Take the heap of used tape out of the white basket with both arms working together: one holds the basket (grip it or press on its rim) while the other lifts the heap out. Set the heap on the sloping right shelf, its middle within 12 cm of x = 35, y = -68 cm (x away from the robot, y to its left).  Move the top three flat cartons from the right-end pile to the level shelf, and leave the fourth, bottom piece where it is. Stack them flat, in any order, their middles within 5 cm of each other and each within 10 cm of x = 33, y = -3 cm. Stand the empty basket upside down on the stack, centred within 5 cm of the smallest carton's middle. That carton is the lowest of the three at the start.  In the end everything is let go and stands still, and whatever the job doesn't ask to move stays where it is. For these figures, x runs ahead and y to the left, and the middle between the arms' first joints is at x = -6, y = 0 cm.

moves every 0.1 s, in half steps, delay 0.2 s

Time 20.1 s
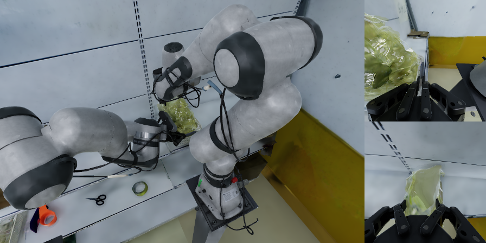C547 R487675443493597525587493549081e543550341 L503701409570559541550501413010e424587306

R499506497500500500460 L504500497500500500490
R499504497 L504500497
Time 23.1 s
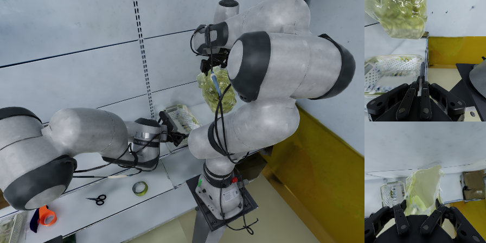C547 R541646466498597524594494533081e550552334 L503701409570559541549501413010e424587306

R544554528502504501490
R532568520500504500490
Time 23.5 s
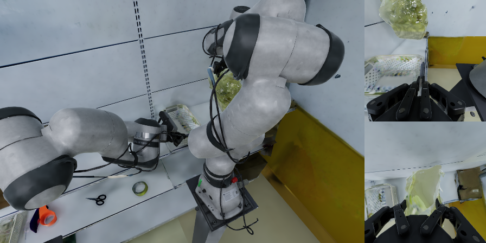C547 R554653473499597524595494530081e550550344 L503701409570559541549501413010e424587306

R497574505
R499562506
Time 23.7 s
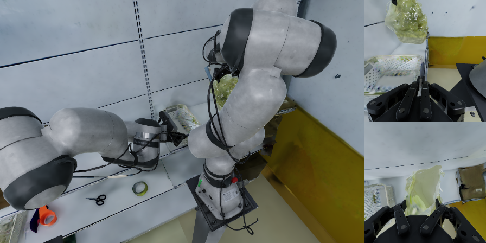C547 R556665473499597524596494528081e548549351 L503701409570559541549501413010e424587306

R501542507
R500532504
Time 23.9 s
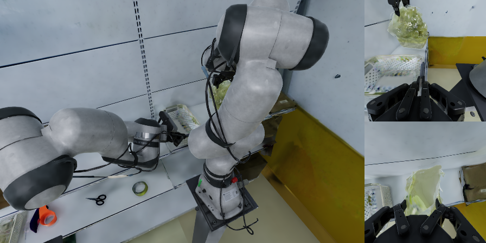C547 R556673473499597524596494529081e547549357 L503701409570559541549501413010e424587306

R500520504
R498516504
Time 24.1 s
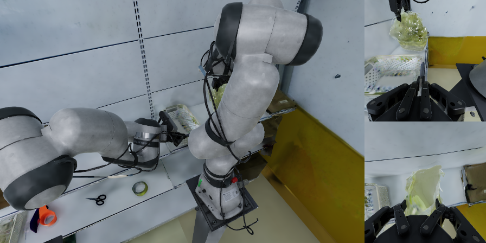C547 R556677474499597524596494529081e546549360 L503701409570559541549501413010e424587306

R500506504502500501514
R499504502502500501509
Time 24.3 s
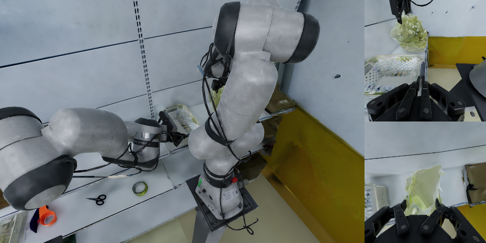C547 R556679473499597524596494529081e546549362 L503701409570559541549501413010e424587306

R500504500500500500509
hold
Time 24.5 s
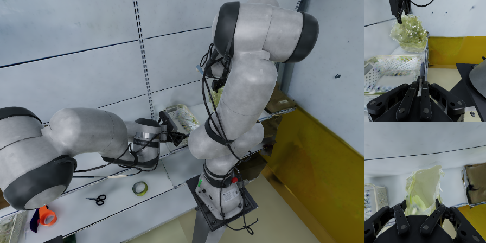C547 R556680474499597525596494529081e546549362 L503701409570559541549501413010e424587306

R498498504
R498498504
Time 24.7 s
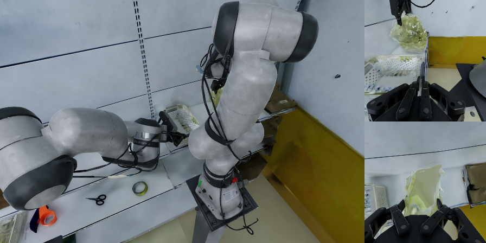C547 R556680474499597525596494529090e545549363 L503701409570559541549501413010e424587306

hold
hold
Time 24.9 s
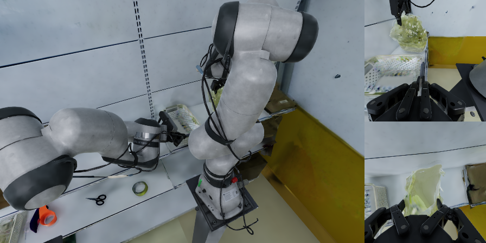C547 R556680474499597525596494529090e545549363 L503701409570559541549501413010e424587306

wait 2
R501492498 L500484496
R500482496 L500468491
R500464491 L495436482
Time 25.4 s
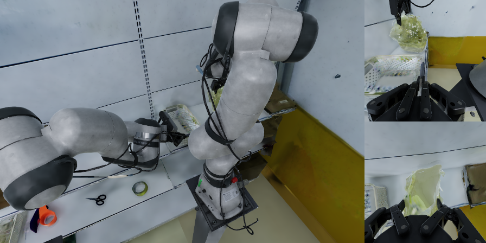C547 R556680474499597525596494529090e545549363 L503701409570559540549501413010e424587306

R502454486 L490416475498502499491
R506440483 L466414466491504500491
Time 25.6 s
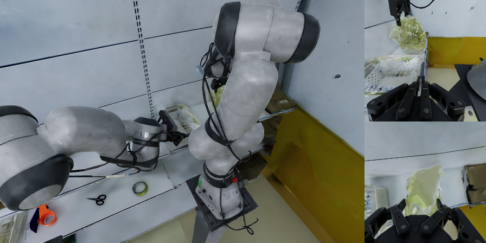C547 R556678474499597525596494529090e546549361 L503697407570559540549501413009e422584305

R509434482500502500500 L445426462487506500491
R528448489504510502500 L428438461482510500491
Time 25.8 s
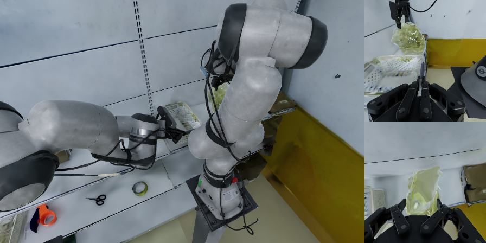C547 R556674473499597525596494529090e547549357 L503691405570559540549500413009e420580303

R544470497505518504500 L429442459480510499491
R574498512507528508500 L424444459479510501491
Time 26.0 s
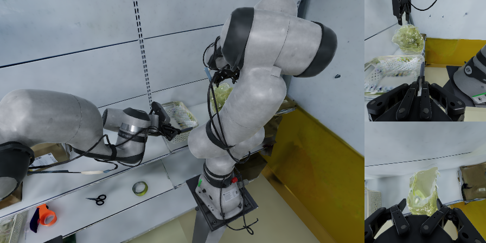C547 R557666471498597526596495526090e549549349 L495681400571562534547495412009e411570299

R590504526510536511500 L425442457479510501491
R611508532511542514492 L425442457479510501491
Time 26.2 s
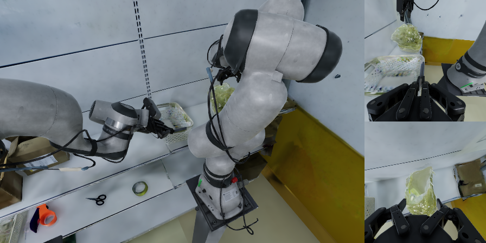C547 R563664471498596528598497518090e550550348 L487676396572564527544488411009e402563297

R611506532513544515492 L424444459481510502491
R611504532513544515491 L426448460484508506491
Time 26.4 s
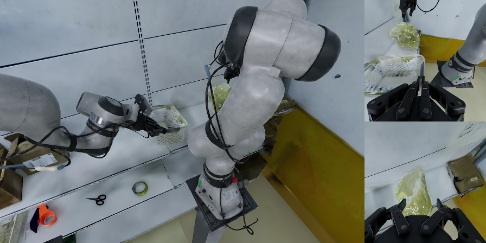C547 R571664473498595531600500507090e550550349 L482671392572566521541483411009e396559295

R605506531513542515500 L430450462485508508491
R594506530512538512500 L433452463487506509491
